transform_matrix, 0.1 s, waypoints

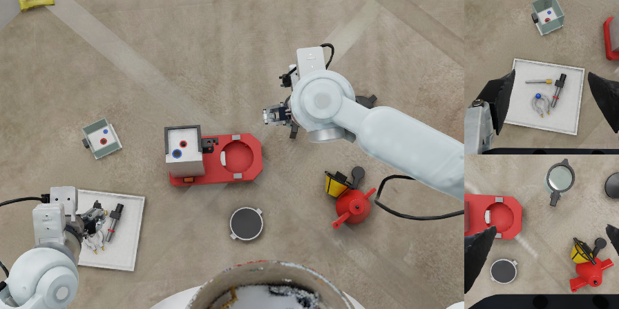R 474 -146 265, 26 0 -97, 2 -100 1, 95. L 346 290 251, 54 0 -84, -8 -100 -5, 67. Camera 102 24 1435, 25 -3 -97, -11 -99 0
right matrix: 0.965 0.016 0.262 0.474 0.017 -1.000 -0.003 -0.146 0.261 0.007 -0.965 0.265; gripper: 0.095
left matrix: 0.838 -0.083 0.539 0.346 -0.100 -0.995 0.001 0.290 0.537 -0.055 -0.842 0.251; gripper: 0.067

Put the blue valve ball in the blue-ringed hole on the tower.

right matrix: 0.965 0.016 0.263 0.474 0.017 -1.000 -0.003 -0.146 0.263 0.007 -0.965 0.265
left matrix: 0.848 -0.208 0.487 0.346 -0.237 -0.971 -0.002 0.294 0.474 -0.114 -0.873 0.230; gripper: 0.033
